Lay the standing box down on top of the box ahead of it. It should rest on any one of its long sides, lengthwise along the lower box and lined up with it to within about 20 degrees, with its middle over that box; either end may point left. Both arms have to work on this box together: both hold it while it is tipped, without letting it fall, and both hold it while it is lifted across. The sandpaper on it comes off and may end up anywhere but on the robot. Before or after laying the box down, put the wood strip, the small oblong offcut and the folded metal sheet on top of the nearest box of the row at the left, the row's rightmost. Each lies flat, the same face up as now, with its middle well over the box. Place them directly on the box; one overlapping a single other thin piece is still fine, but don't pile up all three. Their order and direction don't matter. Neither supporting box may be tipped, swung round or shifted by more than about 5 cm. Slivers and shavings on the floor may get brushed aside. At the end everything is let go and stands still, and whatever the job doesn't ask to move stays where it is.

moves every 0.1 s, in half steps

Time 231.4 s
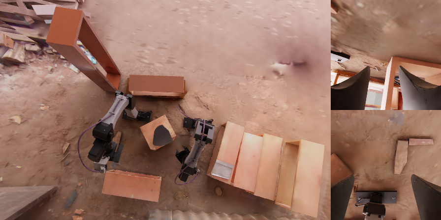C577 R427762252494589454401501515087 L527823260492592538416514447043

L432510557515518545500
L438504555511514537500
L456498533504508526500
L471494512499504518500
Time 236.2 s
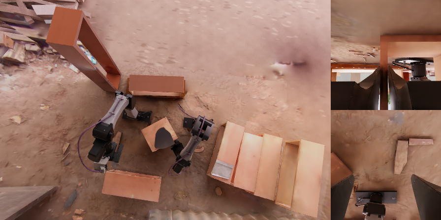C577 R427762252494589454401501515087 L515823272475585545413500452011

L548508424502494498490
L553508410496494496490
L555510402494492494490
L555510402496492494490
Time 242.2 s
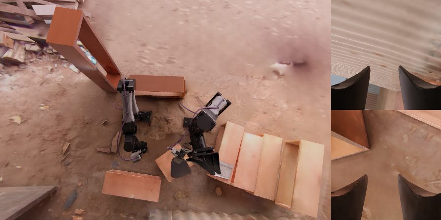C577 R468809249543559432410522463046 L547682234514485402483597483043

R512540505472490504500 L425532600510528419500
R520524504470490502500 L410570581513530429500
R522516504470490504500 L399594568512530441500
R524502502470492502500 L398610560513526457500
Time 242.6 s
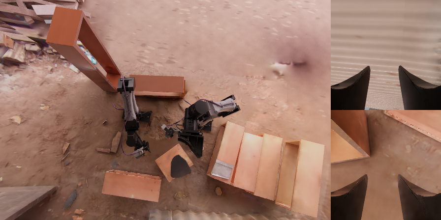C577 R472812249547545424412514454046 L531691249487488402507599487043

R524496502472494502500 L404616557512524469500
R526488502474494500500 L416622560513522483500
R528484502474494498500 L425626564514522493500
R530478502474494496500 L439628565514520503500
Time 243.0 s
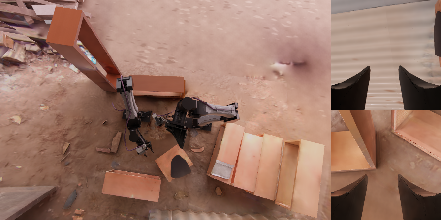C577 R477808248552529420415506447046 L515710259471495404514599491043

R532474504475494494500 L447630566515518509500
R532474504479496492500 L460624561513516513500
R532474502481496491500 L472618554513514517500
R532482496485498491500 L491598535511510513500
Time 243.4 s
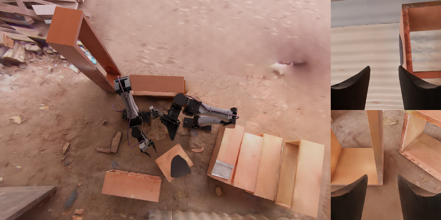C577 R484801247558513419419500442046 L507728269461499408508600496043

R531490488491500493500 L503582520511506513500
R517506491 L507552510507504512500
R504510496 L505534508504504506500
L500522506
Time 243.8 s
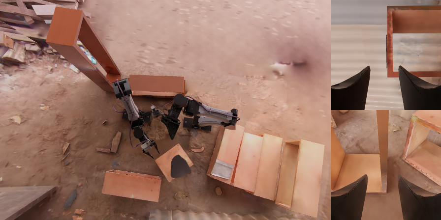C577 R487800246558511420419500441046 L508734270460500408501600500043

L500518506
L500516506
L500516506
L498514506
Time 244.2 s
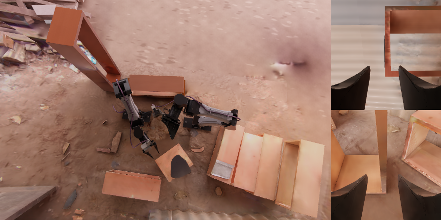C577 R487800246558510419419501442046 L508735270459501409501600500043

L498510504
L500506502
R500504502
hold
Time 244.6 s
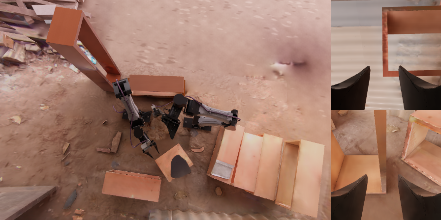C577 R487800246557510419418501442046 L508737271458501409502600500043

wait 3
R513500483
R524502468
R531498454
R534480443
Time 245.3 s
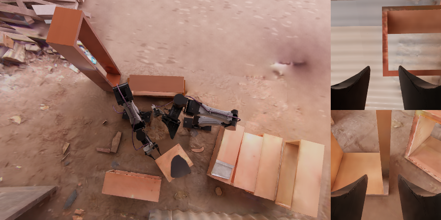C577 R491804243558514420419502442046 L508737271458501409502600500043

R528468448494502498500
R519472460494502498500
R510472473494502496487
R506474479494502496487
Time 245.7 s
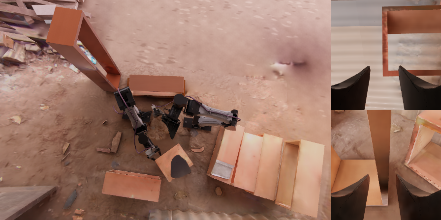C577 R493804238557514419418502442037 L508737271458501409502600500043

R507474483494500496461
R507472485494500496467
R505472490494506498487
R508472495494510496490
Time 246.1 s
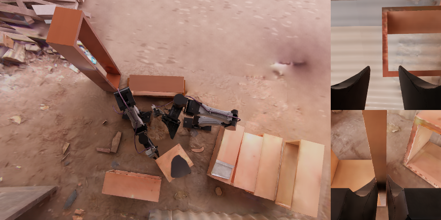C577 R493804238556514418417501444011 L508737271458501409502600500043

R506472500494516496490
R502472502494520496490
R496474506494524496490
R492474507494528496490
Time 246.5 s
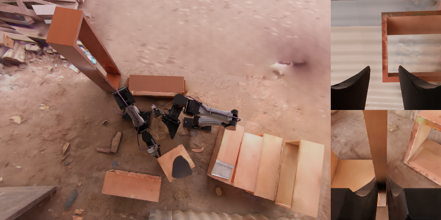C577 R495804240549515414413501450011 L508737271458501409502600500043

R488476507492530497490
R486476505492532497490
R484476505492532497490
R480476503492534497490
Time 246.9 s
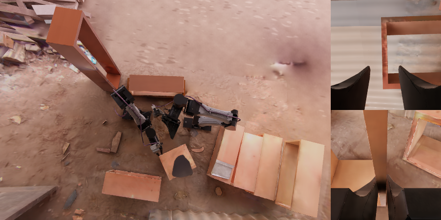C577 R496804242541515410409500458011 L508737271458501409502600500043

R478476504492536497490
R476476502492538497490
R474478500492540497490
R474478498494542496490
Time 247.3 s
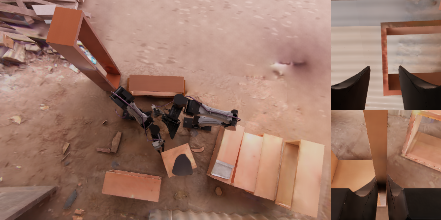C577 R498804246531514406405499469011 L508737271458501409502600500043

R472476496494544498490
R474474496492546499490
R473472494492546501490
R473472494492548501490
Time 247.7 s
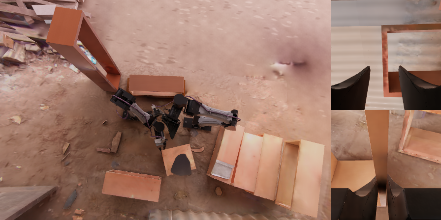C577 R499804249519513403402500480011 L508737271458501409502600500043

R473472494492548501490
R474472496492548501490
R472472496492546501490
R470472496492544501490
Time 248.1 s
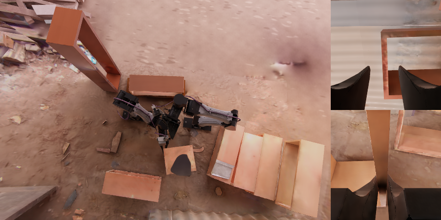C577 R500804251507513401400499493011 L508737271458501409502600500043

R469472494492542501490
R469474494492542501490
R467474490492536499490
R465474491492530499490
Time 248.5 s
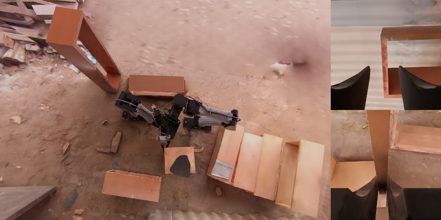C577 R501804252499513401400499501012 L508737271458501409502600500043

R467474488494526500490
R469472488494524500490
R469472488492524501490
R469472488492522503490
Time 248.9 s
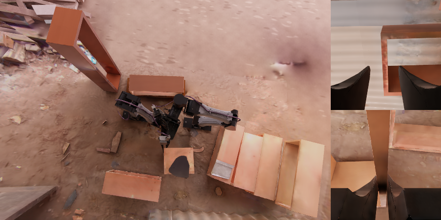C577 R500803251496513401400499503012 L508737271458501409502600500043

R471474490492520503490
R477476492494518500490
R483480493494512496490
R496484496496506494490
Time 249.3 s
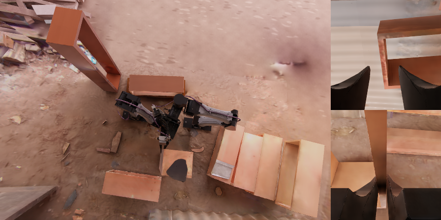C577 R496801250487510401401494512011 L508737271458501409502600500043

R502490498497502492490
R512494501497496490490
R516494501499494488490
R516494501499494490490
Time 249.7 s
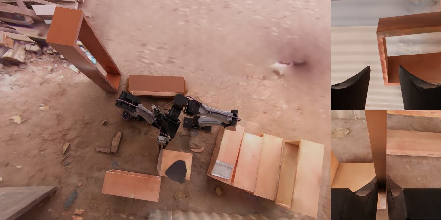C577 R494801250485509402401493514011 L508737271458501409502600500043

R516494501499494488490 L511500457
R516494501499494490490 L522500414
R514494499499494490490 L510498397
R512494499499496492490 L483496405500512502500
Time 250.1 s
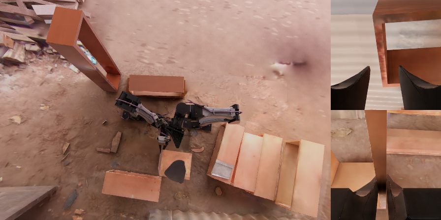C577 R495801250486510401401496513011 L515736257467501406501600501043

R508492499 L460500423500518498500
R504492500 L455500431498520500500
R502492500 L458496451498520500500
R500492500 L465496466498518500500
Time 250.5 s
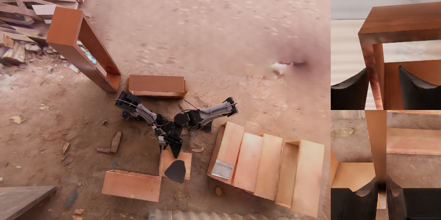C577 R496801250487510401401497512011 L512738245464502407503600501043

R500494500 L473492484498516502489
R500494500 L479490492498512502489
L486492495500508502461
L486496497500508500467
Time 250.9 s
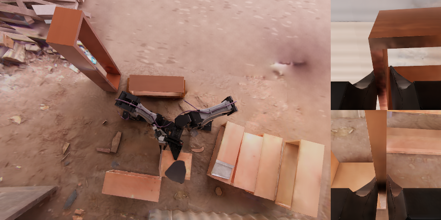C577 R496801250488511401401496512011 L512736244462500408499600500013

R500492498 L482506497502508498485
R500494498 L484510497501506492490
R500496500 L484508499500506494490
R500496500 L486506499500506494490
R500496500 L486508499500506494490
R500496500 L486508499502506494490
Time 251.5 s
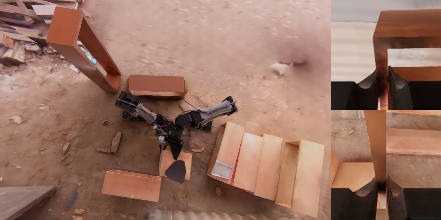C577 R496801250487510401401496512011 L512735244461499408498600500011

L486508499502506494490
L486508499502506494490
L486508499502504494490
R498484498499498508490 L494492500500506498490
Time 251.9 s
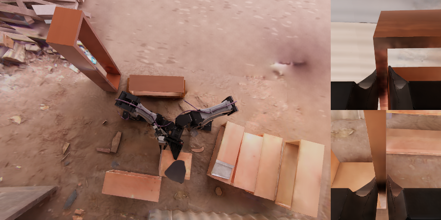C577 R496801250487510401401496513011 L512735244461499408498600500011

R494470496497496518490 L500476500498506502490
R486454501498496526490 L506464504499508512490
R478446506499498534490 L510462503499510518490
R475440512501498540490 L516462505500510526490
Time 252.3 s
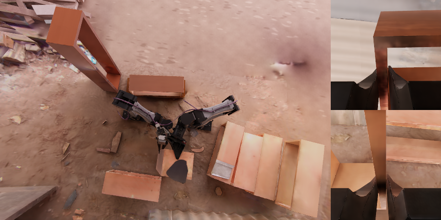C577 R493794250485506401402488514011 L514729245459495409489599499011

R477436514503498544490 L520462504502510530490
R477432516506498548490 L526464504503512536490
R477428516508498550490 L528466504505512538490
R479428518508498552490 L528474504507512542490
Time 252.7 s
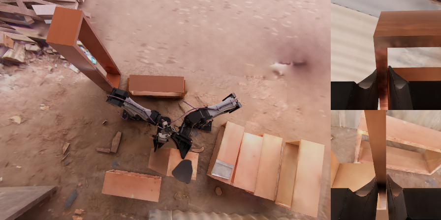C577 R486783253481505402407468516011 L521724245458487410469595501011

R479428516510498551490 L524476504507514542490
R479428514510498553490 L522482502507516544490
R481428511510498555490 L520488501507518544490
R481432509512498555490 L514494499507518546490
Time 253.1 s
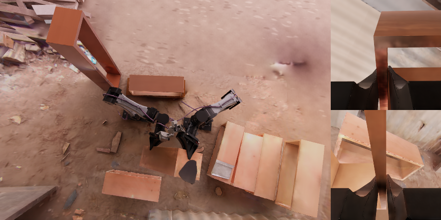C577 R481770255477503403417447518011 L527721245459480411448585505011

R481434509512498557490 L510500497507518546490
R482436505512500557490 L504506494507520546490
R482436501514500557490 L501508490507520546490
R484436495516498557490 L495512486509518545490
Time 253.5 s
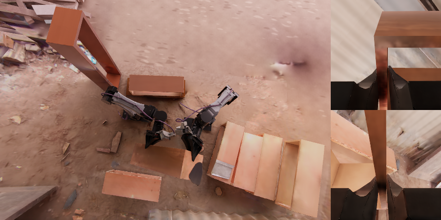C577 R475758257473501404432429518011 L531722243462474411429570510011

R483438489516498555490 L489512481509518543490
R485440481516496555490 L480514473509520541490
R484442473516496555490 L471516466509520541490
R479442461516494555490 L459520455509520543490
